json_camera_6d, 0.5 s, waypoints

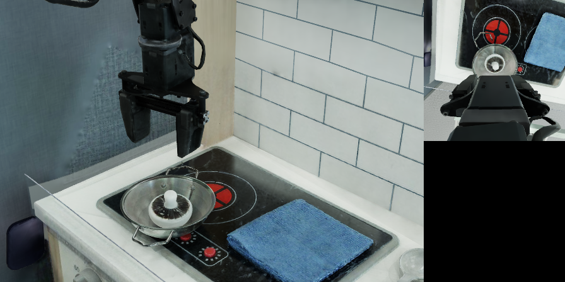R -47 -7 616, 1 88 47, 83 26 -49, 54. Camera 405, 0 -88 -48
{"arm": {"position": [-0.047, -0.007, 0.616], "rotation": [0.557, -0.396, 0.730, 0.831, 0.260, -0.492], "gripper": 0.054}}

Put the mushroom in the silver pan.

{"done": true}
